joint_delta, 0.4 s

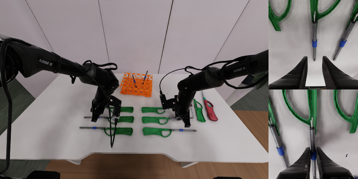R joints 20 111 -54 -13 40 -56, 285 -223 24, -1 -14 -99, 100 0 -2, 10. L joints -36 117 -67 24 63 39, 284 192 57, -1 44 -90, -100 -1 1, 23. Camera 22 2 479, 71 1 -70, 2 -100 1

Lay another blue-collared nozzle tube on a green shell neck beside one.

R488505507531474460491 L500500500500500500501
